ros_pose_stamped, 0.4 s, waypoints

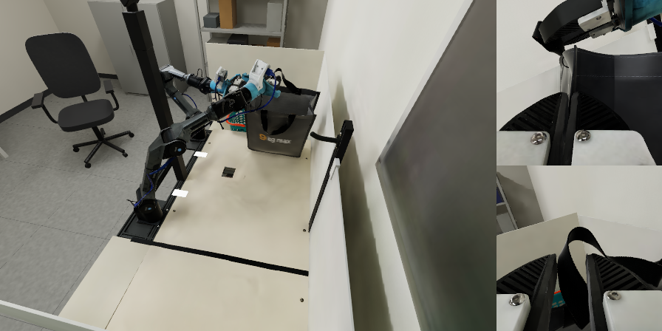R 421 169 450, 41 91 -1, 89 -40 -20, 25. L 316 192 376, 94 -30 15, -23 -90 -38, 1. Camera 500 -743 839, -14 70 -70, 98 20 0
right_pose: {position: {x: 0.4209, y: 0.1688, z: 0.4505}, orientation: {x: -0.634, y: -0.323, z: -0.548, w: 0.439}}
right_gripper: {position: 0.0255}
left_pose: {position: {x: 0.3159, y: 0.1925, z: 0.3757}, orientation: {x: -0.612, y: 0.226, z: -0.757, w: 0.031}}
left_gripper: {position: 0.0008}

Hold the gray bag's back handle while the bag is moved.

right_pose: {position: {x: 0.3885, y: 0.1716, z: 0.4716}, orientation: {x: -0.654, y: -0.333, z: -0.548, w: 0.401}}
right_gripper: {position: 0.0000}
left_pose: {position: {x: 0.2961, y: 0.1943, z: 0.3856}, orientation: {x: -0.602, y: 0.203, z: -0.773, w: 0.004}}
left_gripper: {position: 0.0000}
